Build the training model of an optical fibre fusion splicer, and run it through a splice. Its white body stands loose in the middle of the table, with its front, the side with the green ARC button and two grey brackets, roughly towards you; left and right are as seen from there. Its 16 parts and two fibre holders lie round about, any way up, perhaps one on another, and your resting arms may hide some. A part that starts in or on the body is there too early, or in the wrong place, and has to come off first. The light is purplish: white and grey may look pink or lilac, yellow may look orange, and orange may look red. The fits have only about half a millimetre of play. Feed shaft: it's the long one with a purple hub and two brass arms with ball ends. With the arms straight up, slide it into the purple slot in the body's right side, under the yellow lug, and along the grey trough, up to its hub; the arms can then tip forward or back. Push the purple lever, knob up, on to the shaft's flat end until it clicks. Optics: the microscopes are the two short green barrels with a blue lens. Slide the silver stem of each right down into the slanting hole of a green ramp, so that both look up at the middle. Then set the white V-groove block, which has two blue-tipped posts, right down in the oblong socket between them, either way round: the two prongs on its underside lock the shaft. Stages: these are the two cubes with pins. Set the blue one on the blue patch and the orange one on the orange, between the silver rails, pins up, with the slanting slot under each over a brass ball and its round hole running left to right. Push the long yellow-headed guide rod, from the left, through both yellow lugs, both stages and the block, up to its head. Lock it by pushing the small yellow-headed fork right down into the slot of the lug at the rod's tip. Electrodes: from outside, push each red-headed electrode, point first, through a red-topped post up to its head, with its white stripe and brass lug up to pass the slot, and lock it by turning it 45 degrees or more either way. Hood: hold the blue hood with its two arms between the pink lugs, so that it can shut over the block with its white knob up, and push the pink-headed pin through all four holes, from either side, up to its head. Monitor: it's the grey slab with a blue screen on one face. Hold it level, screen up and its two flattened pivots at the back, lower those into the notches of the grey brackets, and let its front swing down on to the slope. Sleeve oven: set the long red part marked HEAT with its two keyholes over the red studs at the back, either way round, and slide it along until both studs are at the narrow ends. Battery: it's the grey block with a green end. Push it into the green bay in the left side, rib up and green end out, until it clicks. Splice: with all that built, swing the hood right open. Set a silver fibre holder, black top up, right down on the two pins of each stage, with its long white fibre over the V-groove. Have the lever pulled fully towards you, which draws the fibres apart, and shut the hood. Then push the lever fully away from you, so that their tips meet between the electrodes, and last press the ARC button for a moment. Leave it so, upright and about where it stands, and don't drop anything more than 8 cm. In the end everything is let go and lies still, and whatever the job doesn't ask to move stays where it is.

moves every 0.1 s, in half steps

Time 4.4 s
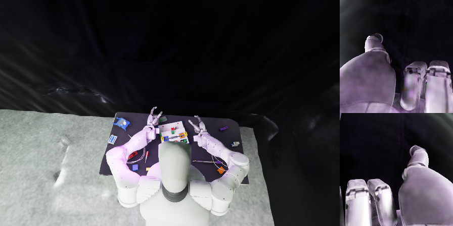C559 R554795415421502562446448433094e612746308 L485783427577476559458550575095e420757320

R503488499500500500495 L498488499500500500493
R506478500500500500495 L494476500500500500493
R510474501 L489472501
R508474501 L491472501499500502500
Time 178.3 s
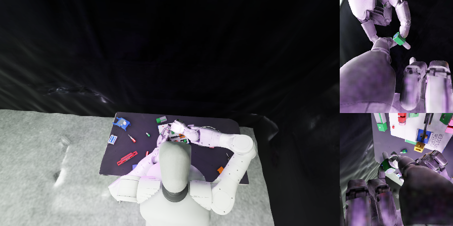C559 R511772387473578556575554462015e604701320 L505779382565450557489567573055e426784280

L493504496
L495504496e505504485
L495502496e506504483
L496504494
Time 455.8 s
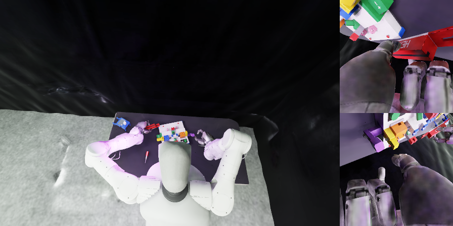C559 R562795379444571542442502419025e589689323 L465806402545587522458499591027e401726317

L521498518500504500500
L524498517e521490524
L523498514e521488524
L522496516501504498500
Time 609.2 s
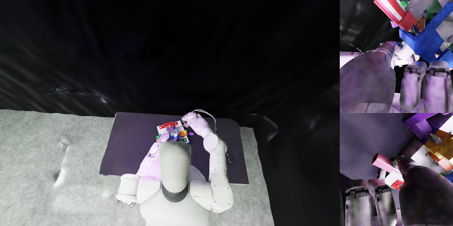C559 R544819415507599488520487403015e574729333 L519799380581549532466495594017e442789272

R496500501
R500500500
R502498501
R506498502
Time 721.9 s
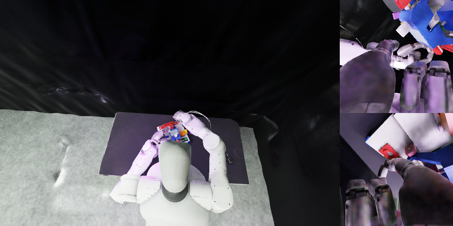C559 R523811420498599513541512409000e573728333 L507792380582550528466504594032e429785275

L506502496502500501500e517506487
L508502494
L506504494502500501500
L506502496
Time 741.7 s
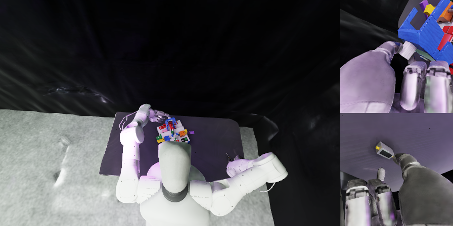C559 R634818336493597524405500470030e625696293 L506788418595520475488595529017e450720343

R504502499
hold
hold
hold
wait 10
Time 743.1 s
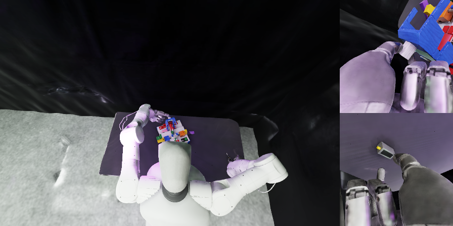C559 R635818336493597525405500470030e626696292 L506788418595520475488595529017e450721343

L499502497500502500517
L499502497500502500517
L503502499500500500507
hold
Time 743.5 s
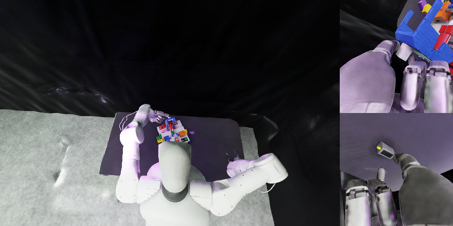C559 R635818336493597525405500470030e626696292 L505789417594521475487595529028e450721343

hold
hold
L496496501
L489496502
L486496504
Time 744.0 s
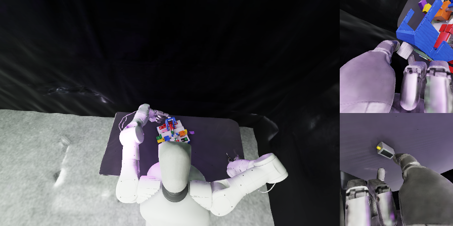C559 R635818336493597525405500470030e626696292 L504788418594521475487595529028e449721343

L489498502
L493498502
L493498502
L493498502
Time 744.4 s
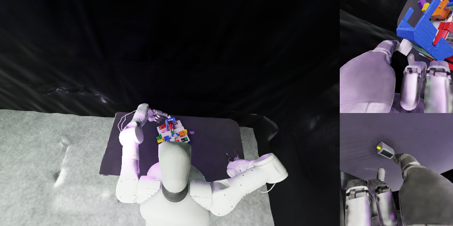C559 R635818336493597525405500470030e626696292 L502788418594521475487595529028e449721342

L493498502
L493498502
L491498501
L493498502
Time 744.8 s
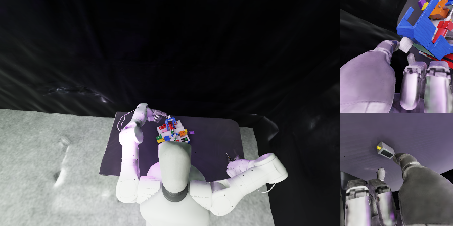C559 R635818336493597525405500470030e626696292 L501788419594521475487595529028e448722342

L493498502
L494500500
L493498502
L493498502
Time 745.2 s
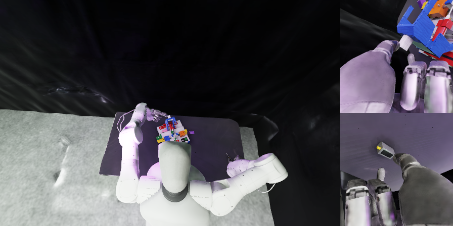C559 R635818336493597525405500470030e626696292 L499787419594521475487595529028e448722342

L494498500
L494498500
L493498502
L496500501
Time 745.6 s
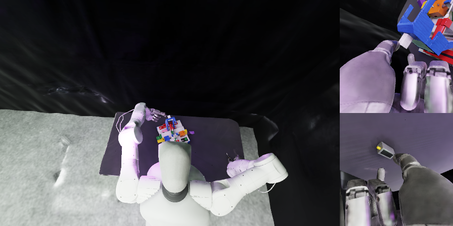C559 R635818336493597525405500470030e626696292 L497787420594521475487595529028e447723342

hold
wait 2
R499500497
R499502497499502502500
hold
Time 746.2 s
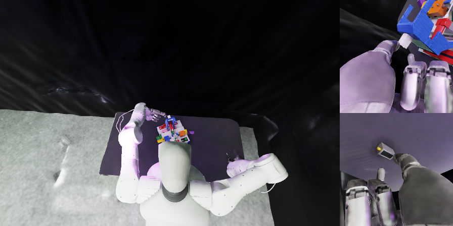C559 R634819335492597525404500470030e626696292 L497787419594521475487595529028e447723342

hold
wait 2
R499512504
R499522508
R502526507
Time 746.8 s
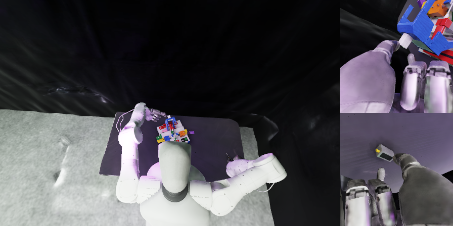C559 R634821337492597525404499471030e626699293 L497787419594521475487595529028e447723342

R502526507
R501526504
R499526504
R499522502
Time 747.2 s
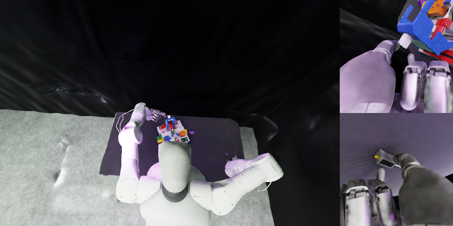C559 R634826338492597525404499471030e627704295 L497787419594521475487595529028e447723342

R499518502
R499514502
R500508500500500500479
R500502500500500500479
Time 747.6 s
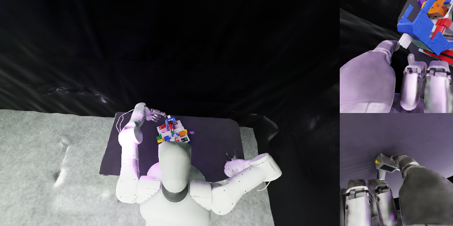C559 R634829339492597525404499471018e627707296 L497787419594521475487595529028e447723342

R500500500500500500494
hold
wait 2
R500488500
R500476500
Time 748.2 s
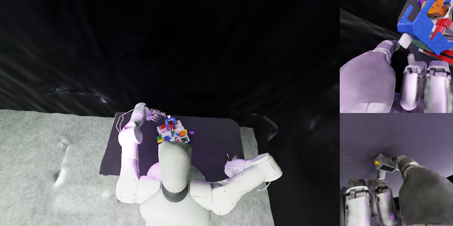C559 R634828339492597525404499471016e627705295 L497787419594521475487595529028e447723342

R501472503
R501472503
R500472500
R499474502
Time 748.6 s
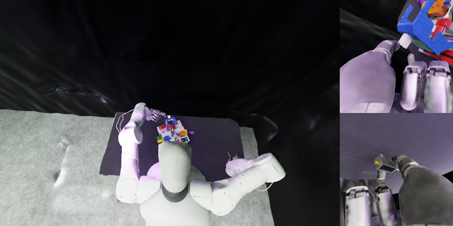C559 R634822339492597525404499471016e626700294 L497787419594521475487595529028e447723342

R499486502
hold
hold
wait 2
R494490504500498500500
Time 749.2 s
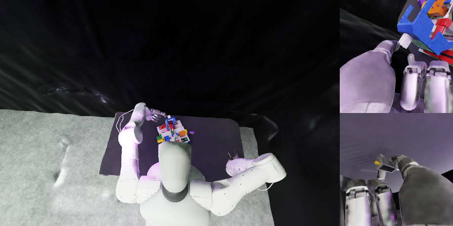C559 R634821339492597525404499471016e626699293 L497787419594521475487595529028e447723342

R487482508500494500500
R484480509500492500500
R482480509500492500500
R482478511500492500500
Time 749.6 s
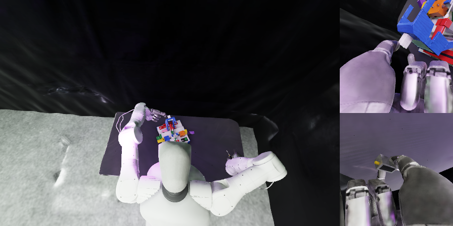C559 R630816341490597524406499466016e624694294 L497787419594521475487595529028e447723342

R483478511501492498500
R484480509501490498500
R487482508500492500500
R484480509500492500500
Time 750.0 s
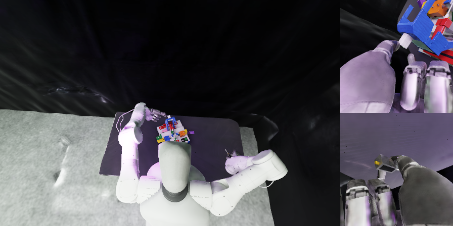C559 R627812342490597523408500460016e622690295 L497787419594521475487595529028e447723342

R482480511500492500500
R482480511500492500500
R482480509500492500500
R484480509502492501500
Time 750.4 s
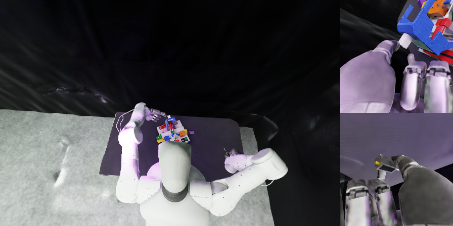C559 R623807344488597523411500455016e620686295 L497787419594521475487595529028e447723342

R483480511502492501500
R482480511500492500500
R484480509500492500500
R484482509500490500500
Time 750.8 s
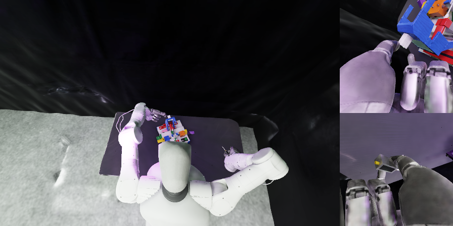C559 R620803346487597523413500450016e618682294 L497787419594521475487595529028e447723342

R480482510500490500500
R480482510500492500500
R482482511500492500500
R482482511500490500500
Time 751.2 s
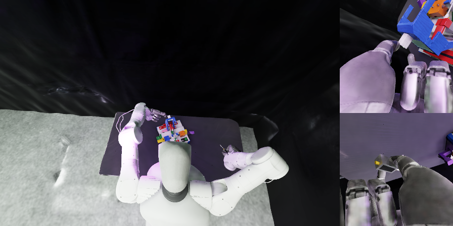C559 R616800348486597522416500446016e616679294 L497787419594521475487595529028e447723342

R480482510500490500500
R480482510500490500500e480482508
R482482511500490500500e480482508
R482484511500492500500
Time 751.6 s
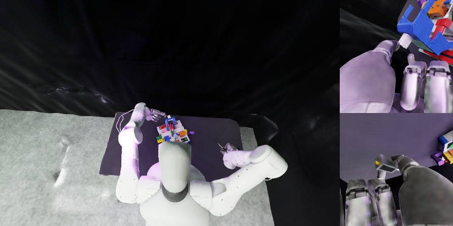C559 R612796351484597520421500439016e612675295 L497787419594521475487595529028e447723342

R479486512500492500500
R479486512500490500500
R479486512502490501500
R477486511502490501500
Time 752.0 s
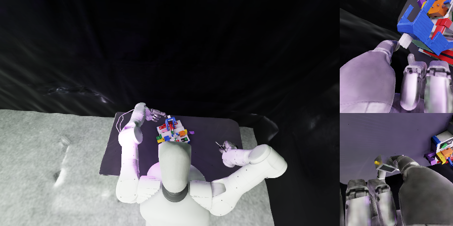C559 R607793353483596520425500434016e610673295 L497787419594521475487595529028e447723342

R477486511500488500500
R479486512500488500500e478486509
R482488511500492500500e478486509
R480490510500492500500
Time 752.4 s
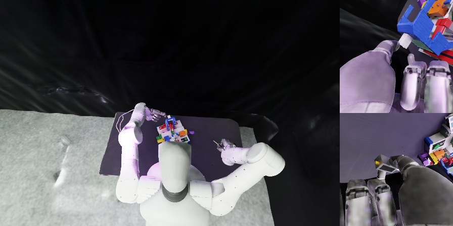C559 R603790355481596519429500429016e607671296 L497787419594521475487595529028e447723342

R477490511500490500500
R477490511500488500500
R477490511500488500500
R477488513500490500500e478490509
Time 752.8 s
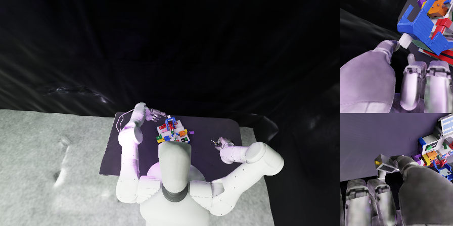C559 R598788358480596517436500423016e604669296 L497787419594521475487595529028e447723342

R477488513500490500500e477490511
R477490511501488498500
R485494507500492500500
R484494509500492500500
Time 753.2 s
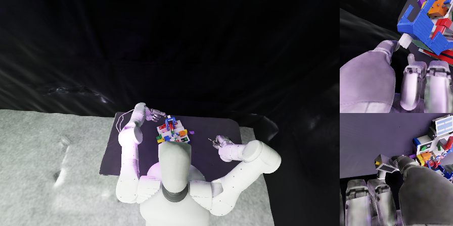C559 R594786360479597515441500419016e601668298 L497787419594521475487595529028e447723342

R479494512500490500500
R475494512500488500500
R475492512500488500500e477494513
R477492513500488500500e475492512
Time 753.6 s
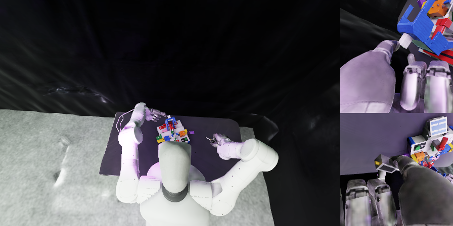C559 R589784362478596514447500415016e598667299 L497787419594521475487595529028e447723342

R477494513500488500500
R477494511500490500500
R475496511500490500500
R475496512500488500500
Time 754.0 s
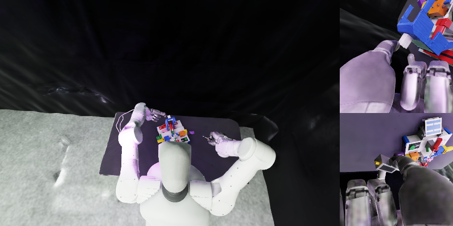C559 R583783365477596512455500411016e595666301 L497787419594521475487595529028e447723342

R475496512500488500500
R475498512500488500500
R477498513500488500500e480498514
R477498511500488500500e479498512
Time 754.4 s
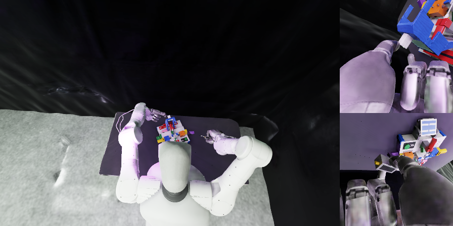C559 R578782368476596510463501407016e593666303 L497787419594521475487595529028e447723342

R477498511500490500500
R477498511500490500500
R475500511500488500500
R475502512500488500500
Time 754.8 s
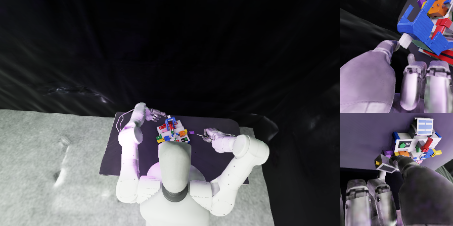C559 R574782370475596509469501405016e591667305 L497787419594521475487595529028e447723342

R475500512500488500500
R475500511500488500500
R475502512500488500500
R477502511500490500500
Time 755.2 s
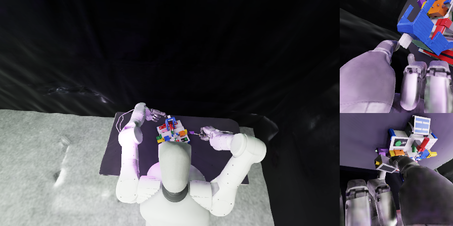C559 R568782373474596507477501403016e589668307 L497787419594521475487595529028e447723342

R480502510500490500500
R477504511500488500500
R475506511500488500500
R475506511500488500500
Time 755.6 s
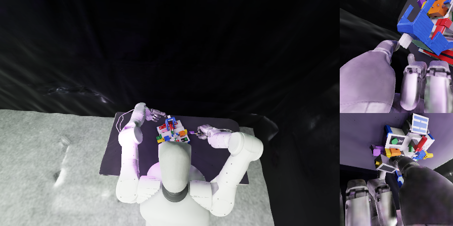C559 R563783376474596505486501401016e587669310 L497787419594521475487595529029e447723342

R475506512498488499500
R475506512498490499500
R478506509500490500500
R478508509500490500500
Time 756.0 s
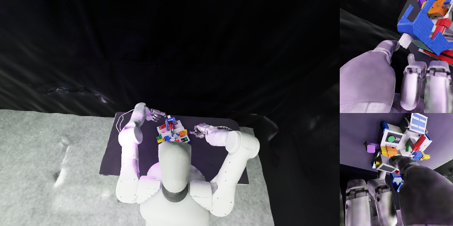C559 R559784378474596503493501400016e586671312 L497787419594521475487595529029e447723342

R477510511500490500500
R477512511500488500500
R478512509500488500500
R478512509500490500500
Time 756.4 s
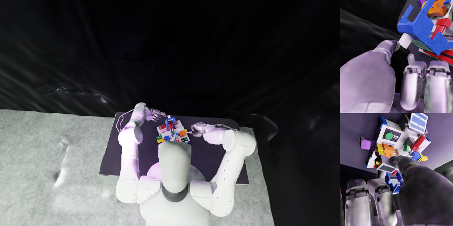C559 R554786381474596501501501400016e584674316 L497787419594521475487595529029e447723342

R477512511500490500500
R475512511500488500500
R483510507500492500500
R485512506500492500500
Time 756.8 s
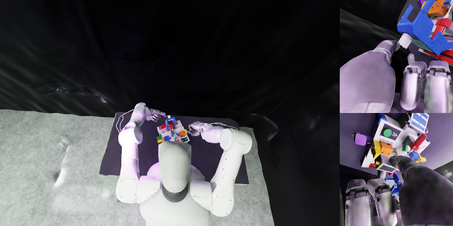C559 R549788383474596499508502400016e582677318 L497787419594521475487595529029e447723342

R480514508500490500500
R478516509498490499500
R480516510498490499500
R480516508500490500500
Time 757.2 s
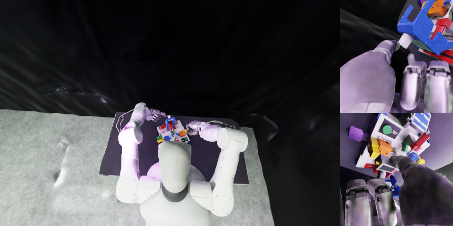C559 R545792386474597497516501401016e580681322 L497787419594521475487595529029e447723342

R478518507500490500500e504522512
R478516509500490500500e506524513
R482514509500492500500
R483516507500492500500
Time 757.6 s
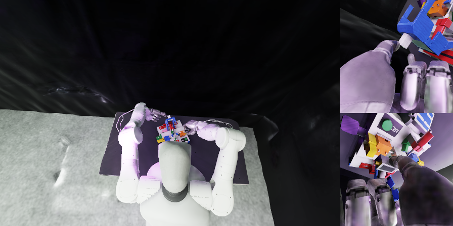C559 R540795388474597496522502403016e579686324 L497787419594521475487595529029e447723342

R483518507500492500500
R485518507500494500500
R485516506500494500500
R488514504500494500500e508520507
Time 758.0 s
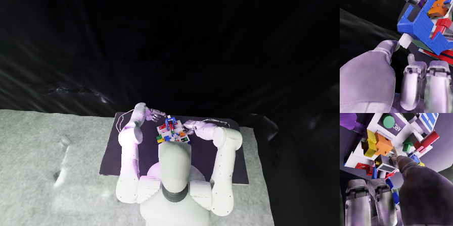C559 R537798389475597495527502404016e578690327 L497787419594521475487595529029e447723342

R488512504498494499500e513520506
R492510504
R492510504500496500500
R492508504
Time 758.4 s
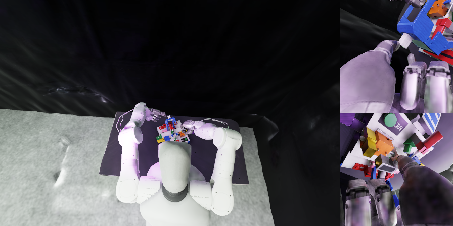C559 R536801391475597494530501404016e579693328 L497787419594521475487595529029e447723342

R491508501500496500500
R493508502
R496504501500496500500e512512502
R497504501e515512501
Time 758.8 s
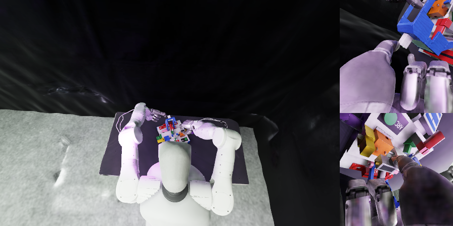C559 R534802391475597493532501405016e579695328 L497787419594521475487595529029e447723342

R501508503
R498508499
R500508500
R500508500
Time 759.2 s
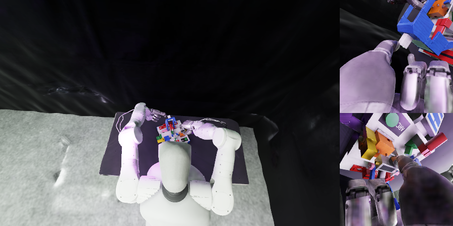C559 R534803391475597493532501405016e580696329 L497787419594521475487595529029e447723342

R498508499
R499506502
R499506502e510510501
R498508499e513512500
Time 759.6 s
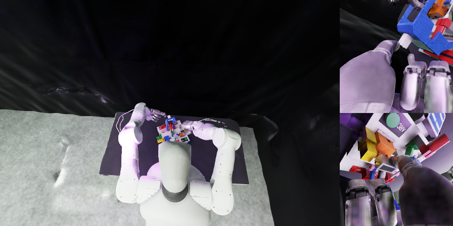C559 R534805391475597493532501405016e580698329 L497787419594521475487595529029e447723342

R500508500
R500508500
R500506500
hold
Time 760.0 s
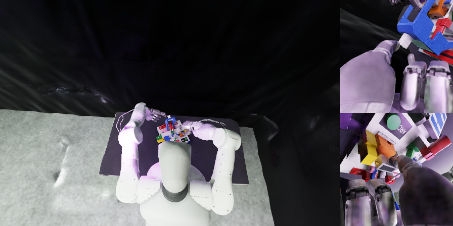C559 R534806391475597493532501405016e581699329 L497787419594521475487595529029e447723342

hold
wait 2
R501500503
R501502504501500503500
R499504502
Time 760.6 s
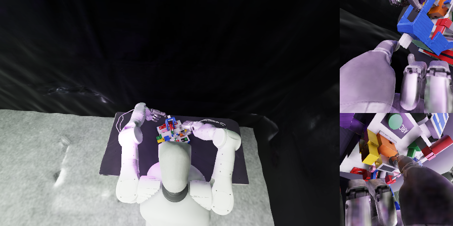C559 R534806392475597494532502405016e581700330 L497787419594521475487595529029e447723342

R500506500
R500506500
R500506500
R500504500
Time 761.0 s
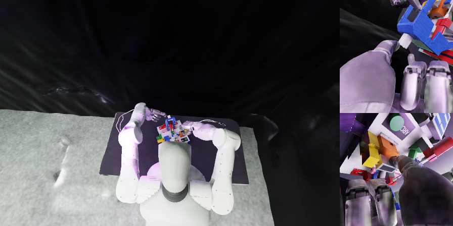C559 R534808392474596494532502405016e581701330 L497787419594521475487595529029e447723342

R501506498
R501508498
R500506500
R498504499
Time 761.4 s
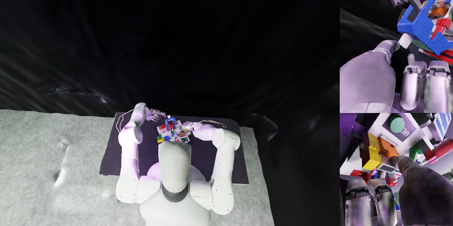C559 R534809392474596493532502405016e581702330 L497787419594521475487595529029e447723342

R498506499
R500506500e511508499
Re511506499
hold
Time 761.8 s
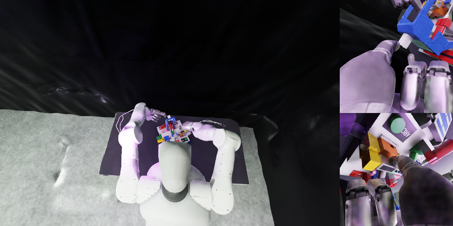C559 R534809392474596494533502405016e582703330 L497787419594521475487595529029e447723342

hold
hold
R502502501500500500517
R502502501500500500517
